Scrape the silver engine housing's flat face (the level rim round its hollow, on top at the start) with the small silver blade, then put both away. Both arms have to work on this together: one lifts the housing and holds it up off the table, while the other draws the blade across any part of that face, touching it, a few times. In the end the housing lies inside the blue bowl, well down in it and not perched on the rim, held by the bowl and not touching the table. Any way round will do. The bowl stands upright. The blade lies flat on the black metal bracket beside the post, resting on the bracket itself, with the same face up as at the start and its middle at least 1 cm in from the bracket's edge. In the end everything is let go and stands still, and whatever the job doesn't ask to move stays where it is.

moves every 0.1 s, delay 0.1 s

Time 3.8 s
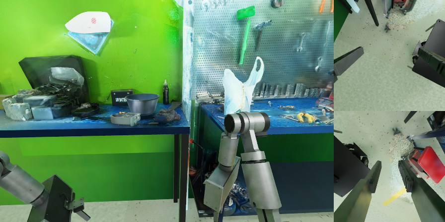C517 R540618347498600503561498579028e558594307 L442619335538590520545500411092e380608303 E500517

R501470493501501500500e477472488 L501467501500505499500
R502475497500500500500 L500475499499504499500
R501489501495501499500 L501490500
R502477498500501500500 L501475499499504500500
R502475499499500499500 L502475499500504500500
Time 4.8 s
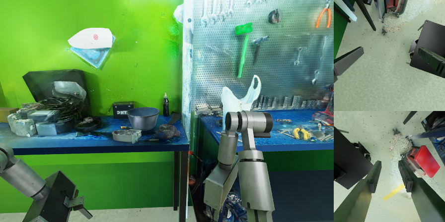C517 R541612346498600502561499579028e550587302 L444614334541590514532500405092e381602303 E500517

R503471498502500500500 L502466500501505499500
R502476499500500500500 L500475499499504500500
R501489501495501498500 L501490501
R502477498500500500500 L502475499500504499500
R502475499499500499500 L501475499500504499500
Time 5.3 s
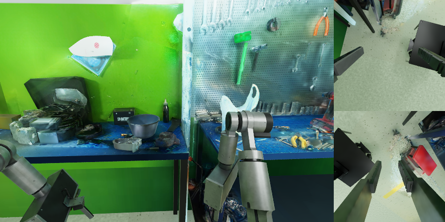C516 R540612347498600502561499579028e550588303 L443614335542590511525500403092e379601304 E500517

R502471498502501500500 L501466500500505500500
R502476499500500500500 L502475499499504500500
R502489501495500498500 L502490500
R502477498500500499500 L501476499500504500500
R502476499499500499500 L501476499500504500500
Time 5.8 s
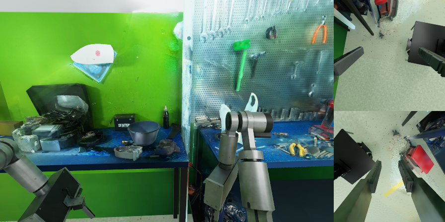C517 R538614345499600502562499578028e547590302 L441616335542590507517500401092e377602305 E500517

R502472498502500500500 L501467500500506499500
R502476499500500500500 L501476499499505499500
R501489501496501499500 L502491501
R502480499500501500500 L502479499500504500500
R502480499499500499500 L501479499500504500500
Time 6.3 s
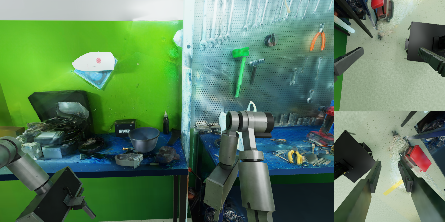C517 R540612350498600502563499578028e549588306 L443614339543590504509500400092e378600311 E500517

R502475499500500499500 L501471500500505500500
R502479500498500499500 L501478499499504500500
R502480500497500499500 L502479501500505499500
R502474499 L502475499500508499500
R502477499 L501476499500505500500
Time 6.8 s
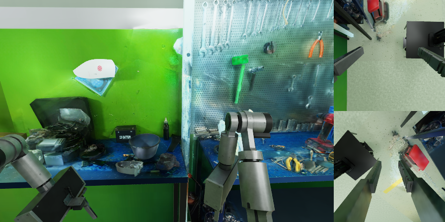C518 R540617346499600502561499579028e549592302 L443619334543590500500500400092e379603305 E500517

R502482500 L501481500
R502485499 L501484500
R502487499 L501486499
R502493499 L502492500
R502498499 L502497500
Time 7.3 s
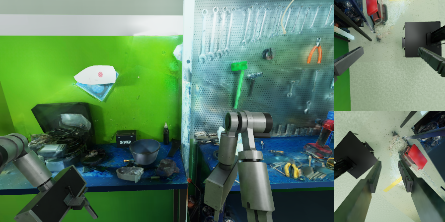C517 R540616345499600501561500579028e549591301 L443618333543590499498500400092e378602305 E500518

hold
R502501499
R502501499
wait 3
E500644
E500644
E500596
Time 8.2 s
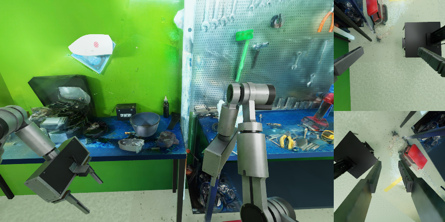C526 R540613345499600501561500580028e550587301 L443615332543590500499500400092e379598302 E500528

E500526
hold
hold
B505500502
B510501503
B514501504
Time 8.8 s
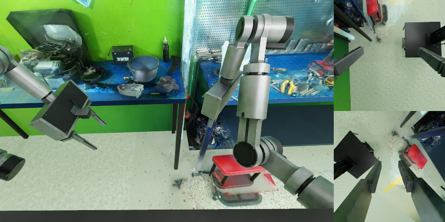C545 R541609343499600501561500579028e551584299 L444611331543590499498500400092e380594302 E500546

B517501504
B518501504
B518501505
B518501504
B518501504
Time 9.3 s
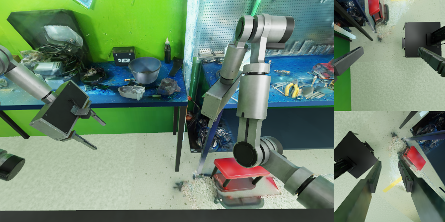C545 R540609343499600501562500578028e548584299 L442611332543590499496500400092e378594304 E500546

B518501504
B518501504
B518501505
B518501505
B518501505
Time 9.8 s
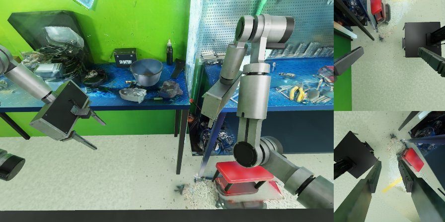C545 R539606343499600501561500579028e549580299 L442608331543590500498500400092e378591301 E500546

B519501504
B519501504
B519501504
B518501504
B518501505
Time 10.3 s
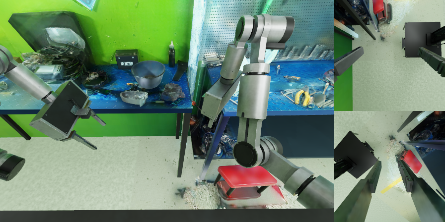C546 R541613341499600501561500579028e550588297 L444615329543590499498500400092e379599300 E500546

B518501505
B518501504
B518501504
B518501504
B518501504
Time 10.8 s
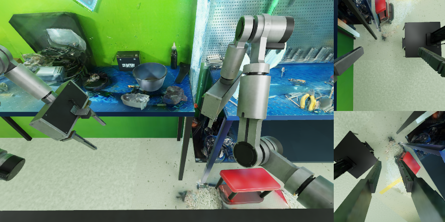C546 R540610342499600501560500580028e550585298 L443612329543590500499500400092e379596299 E500546

B518501505
B518502505
B518502505
B518501504
B518501504
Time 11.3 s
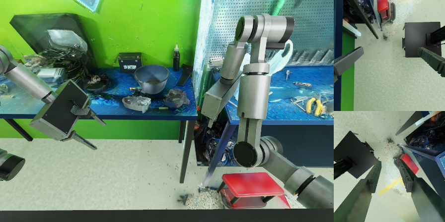C545 R539610343499600501561500579028e548585300 L441612330543590500499500400092e377595301 E500546

B518501504
B518501504
B519501505
B519501505
B519501504
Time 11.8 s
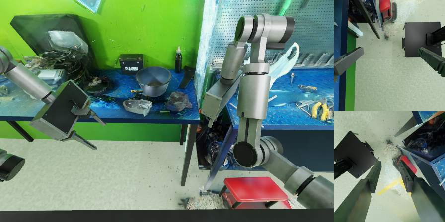C545 R540607343499600501560500580028e550581300 L443609330543590500499500400092e379592300 E500546

B518501504
B518501504
B518501504
B518501505
B518501505
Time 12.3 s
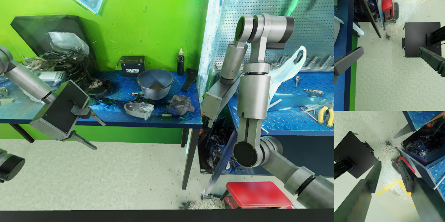C546 R538609342499600501561500579028e548583298 L441611329543590500499500400092e377594300 E500546

B518501504
B518501504
B518501504
B518501504
B518501505
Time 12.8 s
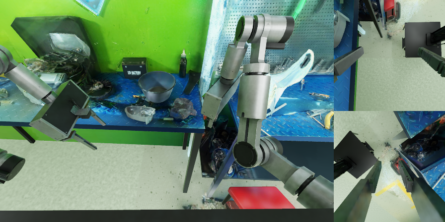C545 R537606342499600501561500579028e546581298 L439608329543590500498500400092e375591301 E500546

B518501505
B518501505
B518501504
B519501504
B519501504
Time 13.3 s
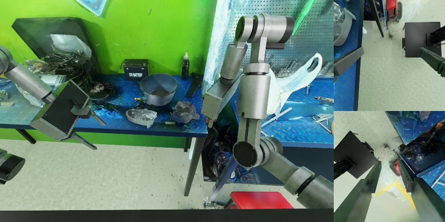C545 R541611341499600501562500579028e550585297 L443613329543590499497500400092e379596300 E500546

B519501504
B518501505
B518501505
B518501505
B518501504
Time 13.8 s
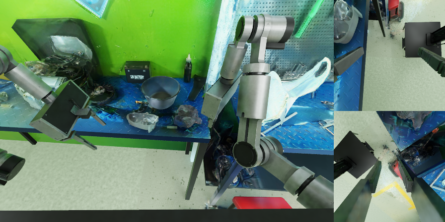C545 R539608341499600501562500579028e548582297 L442610329543590499498500400092e378593301 E500546

B518501504
B518501504
B518501504
B518501504
B518501504
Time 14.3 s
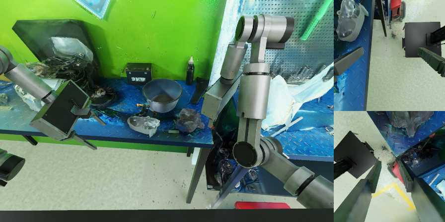C546 R536612339499600501561500579028e545587296 L439614327543590500498500400092e374597298 E500546

B518501505
B518501505
B518501505
B519501504
B519501504
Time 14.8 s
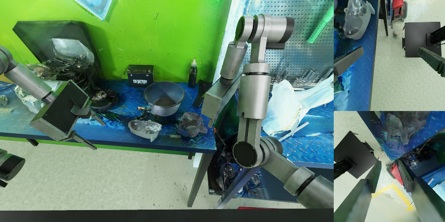C546 R542613340499600501560500580028e551587296 L444615327543590500499500400092e380598297 E500546

B519501504
B518501504
B518501505
B518501505
B518501504
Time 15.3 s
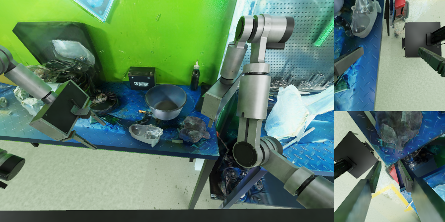C545 R538613343499600501562500579028e547587299 L440615331543590499497500400092e376598302 E500546

B518501504
B518501505
B518501504
B518501504
B518501504
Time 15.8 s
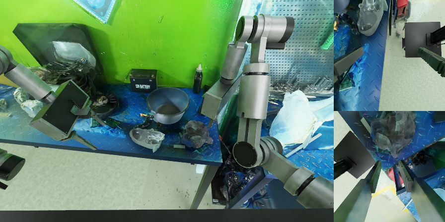C546 R541609342499600501562500578028e550584298 L444611331543590499497500400092e379594303 E500546

B518501505
B518501505
B518501504
B519501504
B519501504
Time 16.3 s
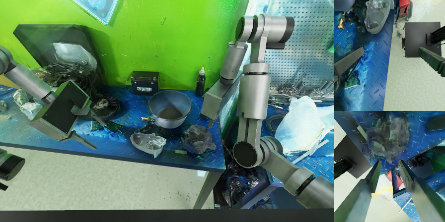C546 R541610342499600501560500580028e551585298 L444612328543590500499500400092e380596298 E500546

B519501505
B518501505
B518501505
B518501504
B518501504
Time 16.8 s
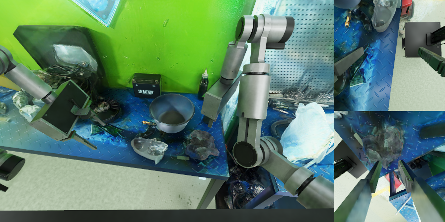C546 R543612343499600501561500579028e552586300 L446613331543590500498500400092e381597301 E500546

B518501504
B518501504
B518501505
B518501505
B514501503
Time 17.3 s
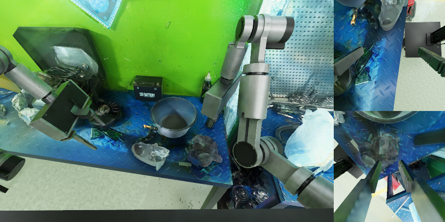C545 R539610342499600501560500580028e549585298 L442612329543590500499500400092e378595299 E500546

B509501502
hold
hold
hold
hold
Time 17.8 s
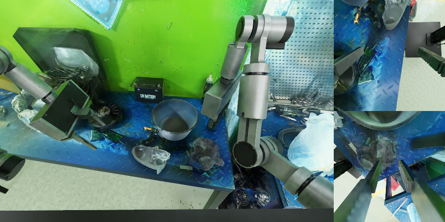C545 R542609344499600501561500579028e552585300 L445611331543590500499500400092e381594302 E500546

R496505497500497500500e499505497
R485518487500489499500e497518489
R471533473500479499500e496533479
R462542460500472500500e495540471
R461541452499471500500e495539467
R466534452498474501500e495530470
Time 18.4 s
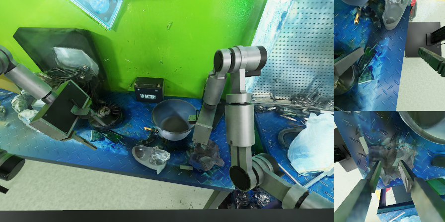C545 R530624331500600501531499595028e551597292 L445611331543590500499500400092e381594302 E500546

R478521467498482501500e497519479
R492508486499493500500e499506492
R498501497
hold
hold
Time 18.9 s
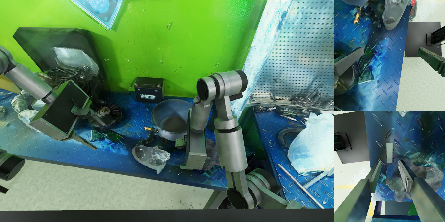C545 R522632319499600499510501600028e549605283 L445611331543590500499500400092e381594302 E500546

hold
R497504499
R493508499
R495505499
R497506499
R496509499
R497507499
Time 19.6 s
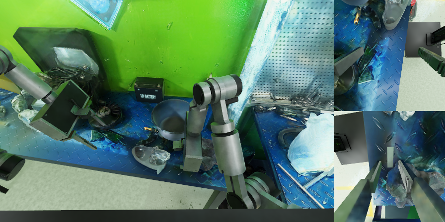C545 R520635319499600500510500600028e549607281 L445611331543590500499500400092e381594302 E500546

R498507499
R499508499
R499507500
R499505500
R499505500
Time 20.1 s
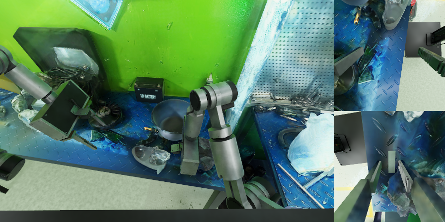C545 R518639318499600500509501600028e549609279 L445611331543590500499500400092e381594302 E500546

R500505500
R500505499e505503502
R500505499e505503502
R500504500
R500502500
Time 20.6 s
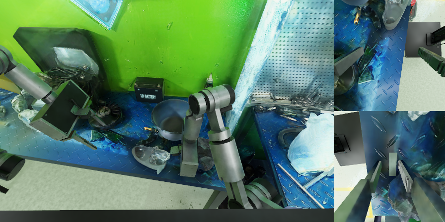C545 R518642318499600500509500600028e550610279 L445611331543590500499500400092e381594302 E500546

R500502500
R500503500
R500504500
R500504500
R500504500
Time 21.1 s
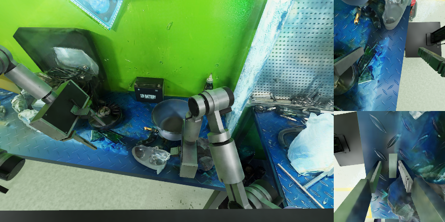C545 R518643318499600500509500600028e551611278 L445611331543590500499500400092e381594302 E500546

R500503500499499500500
R500503500
R500502500
R500502501
R499503500
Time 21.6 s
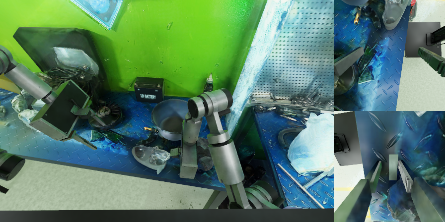C545 R518645318499600499509501600028e551611278 L445611331543590500499500400092e381594302 E500546

R499503500
R503504501e506503502
Re505502503
R500500500 B500500500
hold
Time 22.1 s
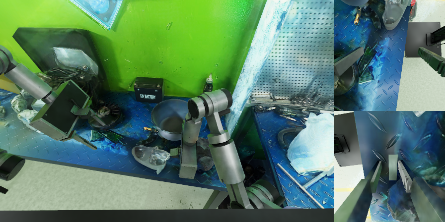C545 R518645318499600499510501600027e552612278 L445611331543590500499500400092e381594302 E500546

R501496500
R502491499
R501489499
R500493500
hold
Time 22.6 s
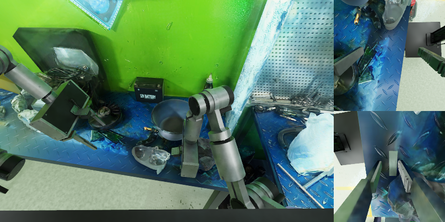C545 R519643318499600499509502600027e552611279 L445611331543590500499500400092e381594302 E500546

R500502500
R500503500
R500504500
R500504500
R500503500
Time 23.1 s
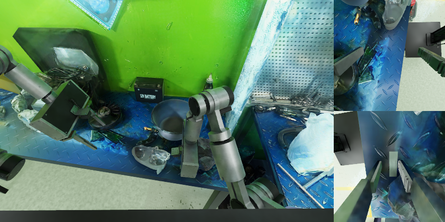C545 R519644318499600498509502600027e552611279 L445611331543590500499500400092e381594302 E500546

R500503500
R500504500
R500504500
hold
hold
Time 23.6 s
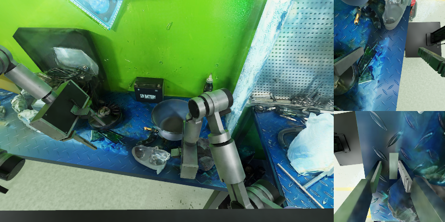C545 R519645318499600499509501600027e552612278 L445611331543590500499500400092e381594302 E500546

hold
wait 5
R500501500500500500473
R500501500500500500473
R500500500500500500483
R500500499500500500488
